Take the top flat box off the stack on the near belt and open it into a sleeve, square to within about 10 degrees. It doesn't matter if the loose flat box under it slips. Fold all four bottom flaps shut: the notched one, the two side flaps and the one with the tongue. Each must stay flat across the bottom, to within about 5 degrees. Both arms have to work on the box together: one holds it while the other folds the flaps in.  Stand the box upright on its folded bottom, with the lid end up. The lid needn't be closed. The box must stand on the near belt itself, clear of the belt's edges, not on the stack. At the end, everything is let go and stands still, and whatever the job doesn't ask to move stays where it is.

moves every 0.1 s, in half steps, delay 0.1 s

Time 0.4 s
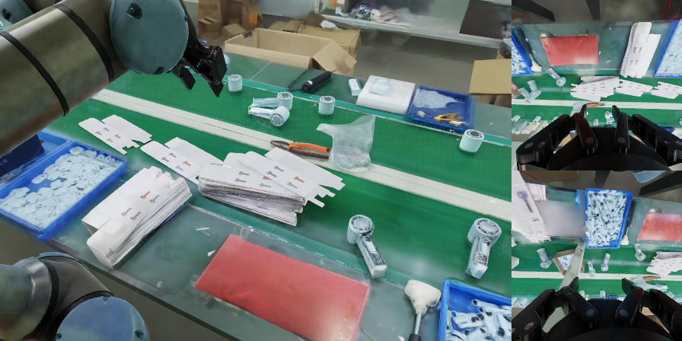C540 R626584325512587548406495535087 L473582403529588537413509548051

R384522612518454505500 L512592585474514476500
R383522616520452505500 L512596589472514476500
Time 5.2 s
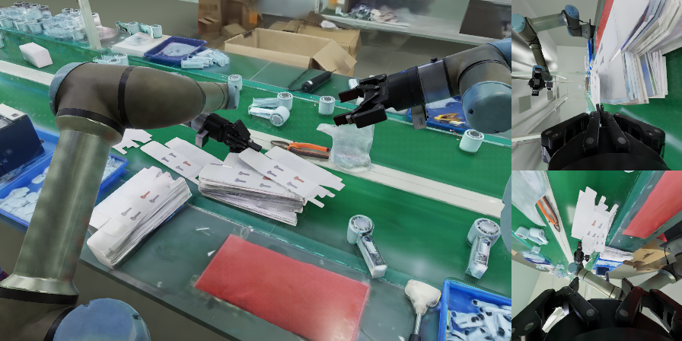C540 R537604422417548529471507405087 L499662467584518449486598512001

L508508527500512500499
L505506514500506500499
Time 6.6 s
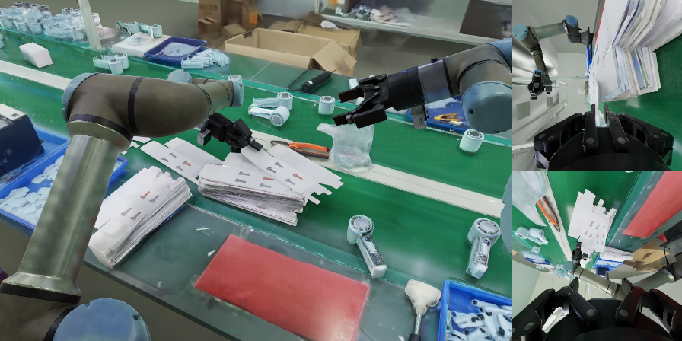C540 R537604422417548529471507405087 L499664467581518444487598513019

L500496500500500500481
L500494500
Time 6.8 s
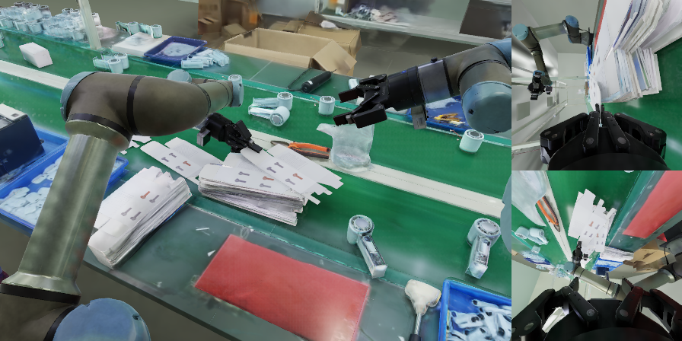C540 R537604422417548529471507405087 L499664466581518444487598513003

hold
hold
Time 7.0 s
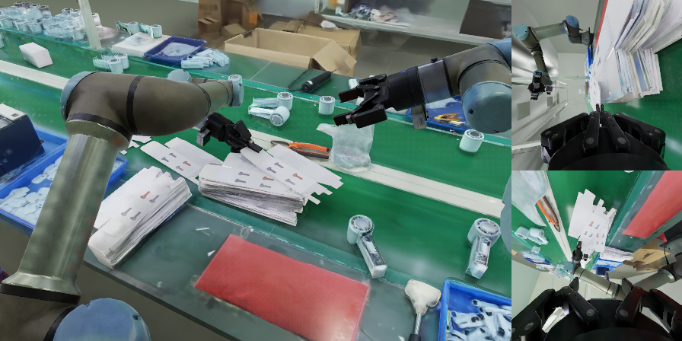C540 R537604422417548529471507405087 L499664466581518444487598513002

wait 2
L500486500
L500476496502502500498
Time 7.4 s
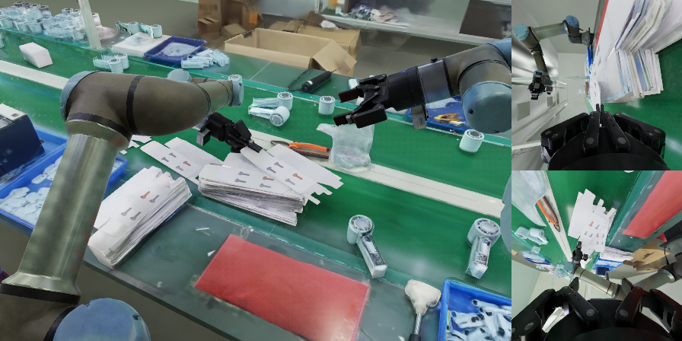C540 R537604422417548529471507405087 L499663466581518444487598513002

L503444490504504502498
L505422486504508502498
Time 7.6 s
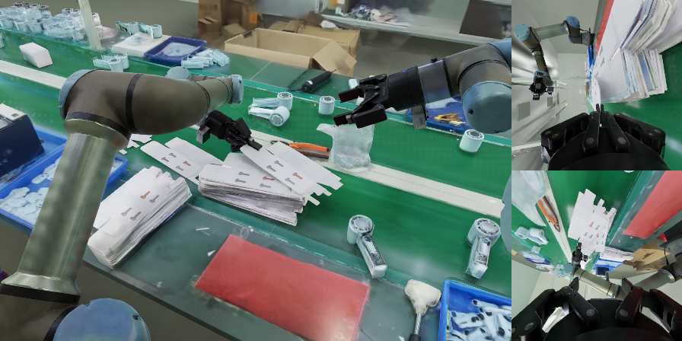C540 R537604422417548529471507405087 L499660466580519443487598514002

L507394480504508504498
L507386480504510504498
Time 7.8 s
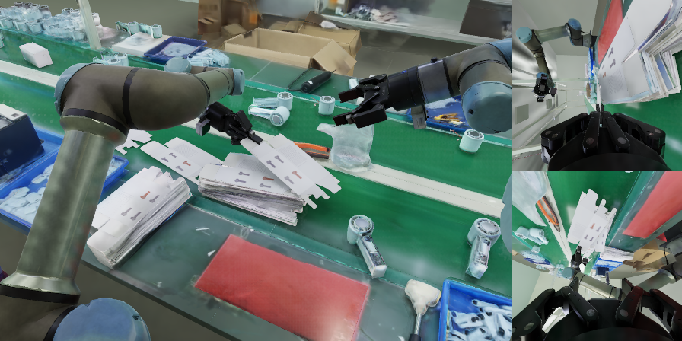C540 R537604422417548529471507405087 L500653465579520442486598516002

L508376474506508504498
L510380475504510504498
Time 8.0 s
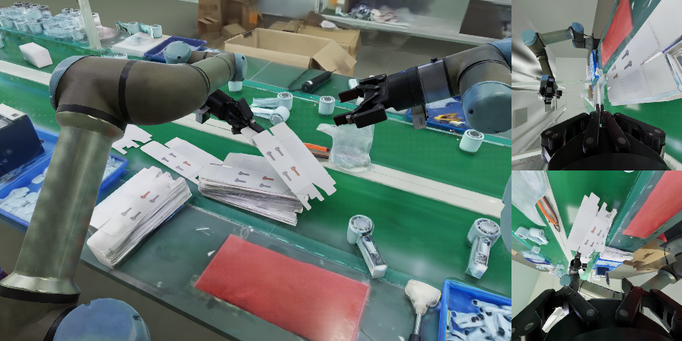C540 R537604422417548529471507405087 L500642463577522440485597517002

L513384463506510504498
L517392455506512504498
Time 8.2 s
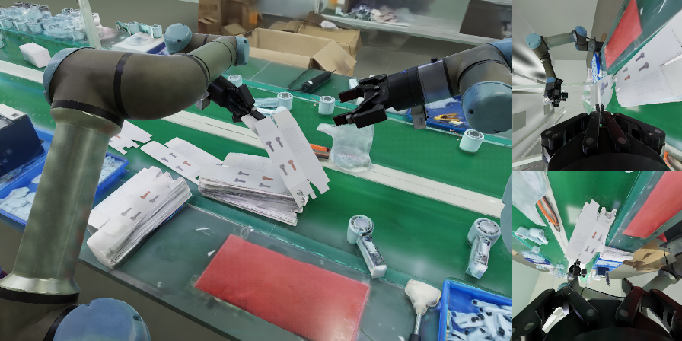C540 R537604422417548529471507405087 L501631460575524438485597519001

L521404437506510504498
L525416430506510504498
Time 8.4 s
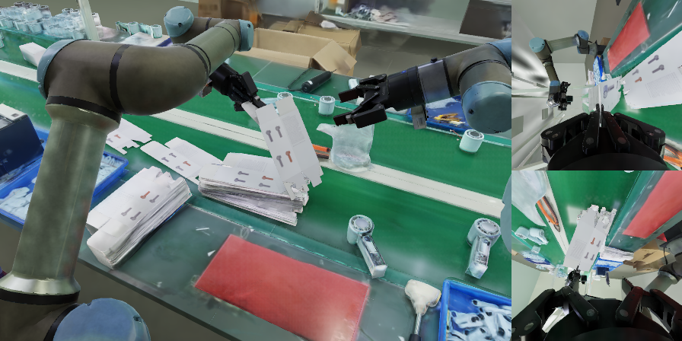C540 R537604422417548529471507405087 L503621456572527436484596522001

L528430418506510504498
L530436414506512504498
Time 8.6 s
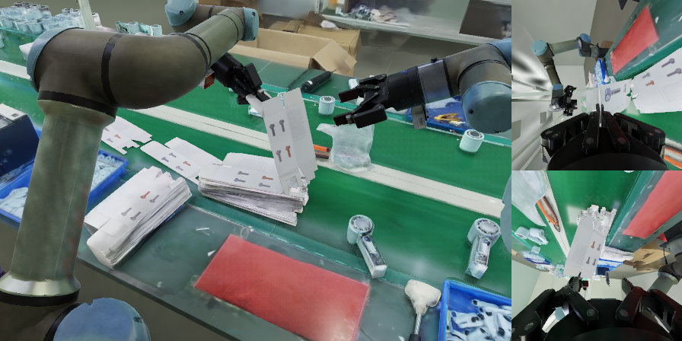C540 R537604422417548529471507405087 L505614449570529434483596524001

L526448420504510504498
L525454428504510504498
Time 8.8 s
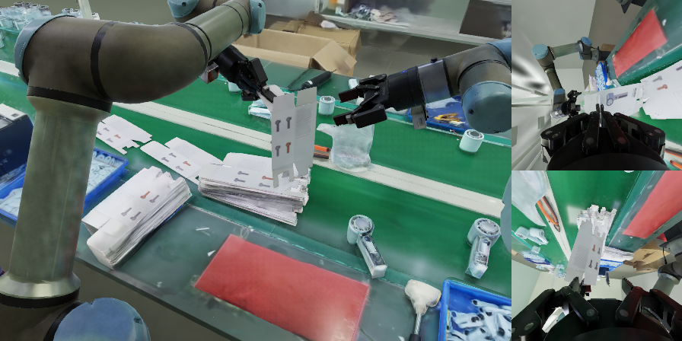C540 R537604422417548529471507405087 L508608441567531432483595527001

L518470449504506504498
L513478463502504502498
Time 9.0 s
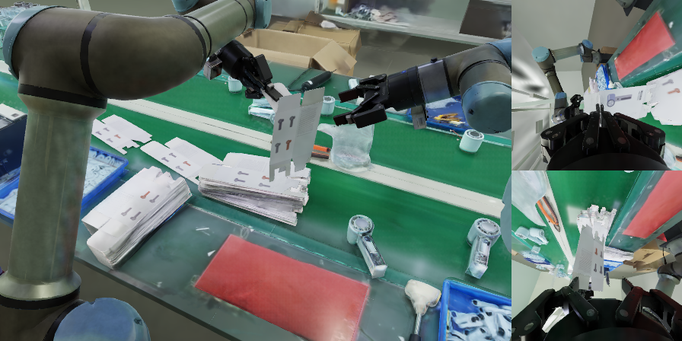C540 R537604422417548529471507405087 L510604435564533431483594528001

L505492484
L502496494
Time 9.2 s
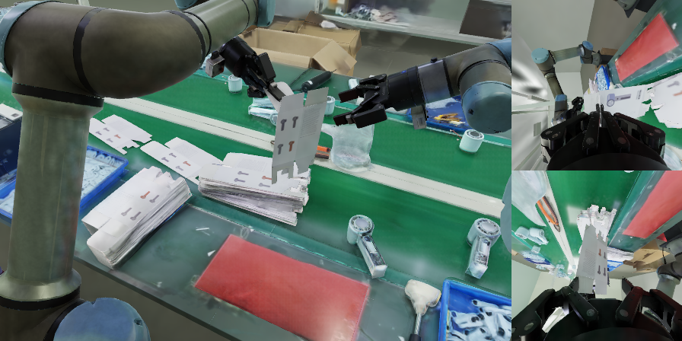C540 R537604422417548529471507405087 L510602432564534430482594529001

hold
hold
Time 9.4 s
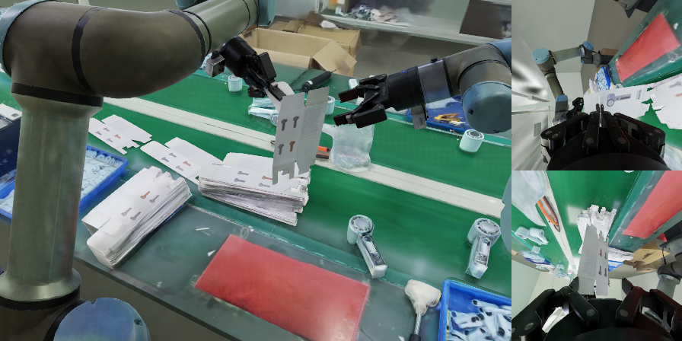C540 R537604422417548529471507405087 L511602432564533430482594529001

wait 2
R495506514500504502500
R490514527500506504500
R471526544498510504500
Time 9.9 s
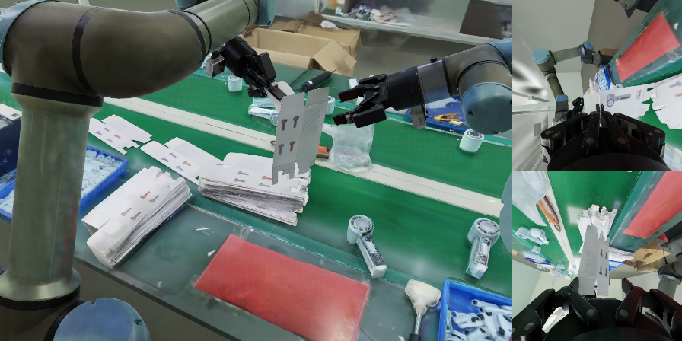C540 R537605423417548530469507405087 L511602432564533430482594529001

R458536551498510504500
R441540544498508502500
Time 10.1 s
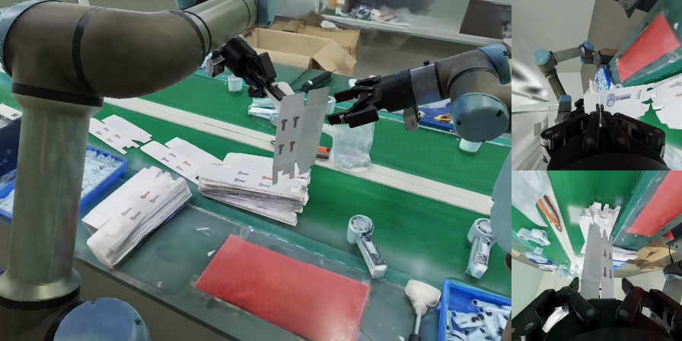C540 R534607427418547532466506406087 L511602432564533430482594529001

R434542529
R460528497498506502500
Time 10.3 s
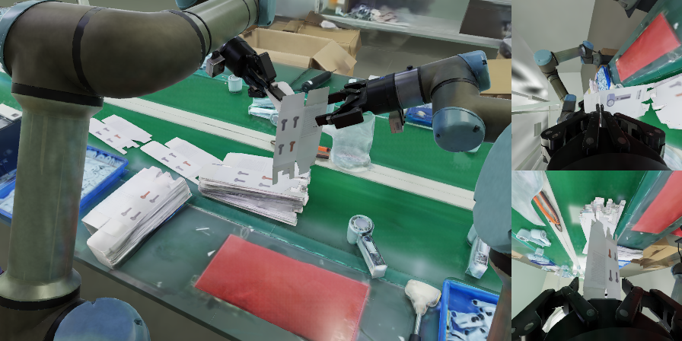C540 R529611431418546534464505407087 L511602432564533430482594529001

R494518477498512502500
R513508465498522502500
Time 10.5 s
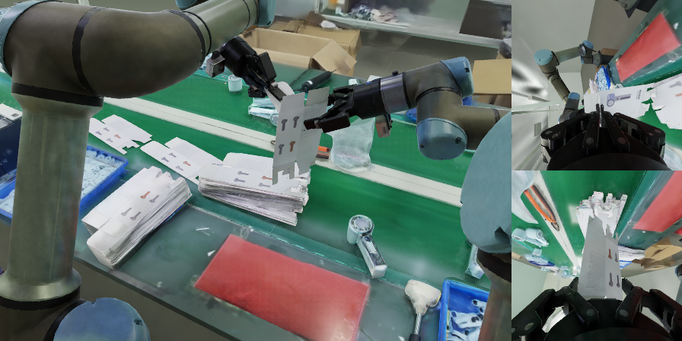C540 R525614431418546535463504407087 L511602432564533430482594529001

R510500471500530502500
R502498472498534502500
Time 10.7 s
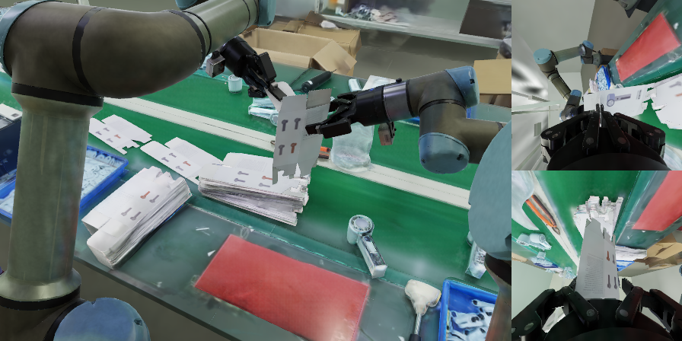C540 R526615428421546541456504410087 L511602432564533430482594529001

R498498472498534502500
R492498473498532502500
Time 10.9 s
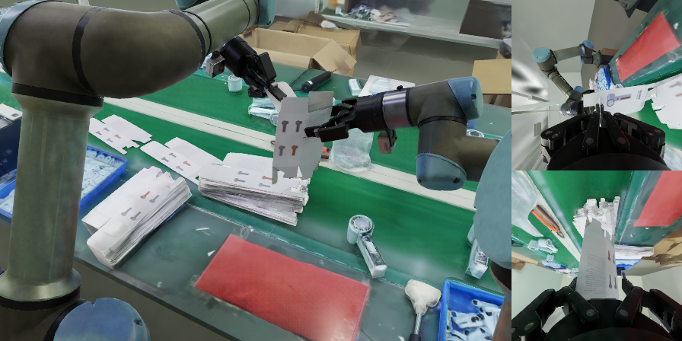C540 R526615425426546549446503416087 L511602432564533430482594529001

R490498473498532504500
R484496475498532504500
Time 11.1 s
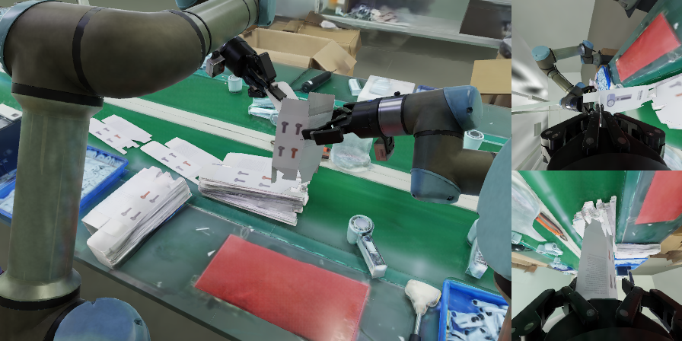C540 R526615423431545556438502422087 L511602432564533430482594529001

R482496475498532502500
R477496478498532502500
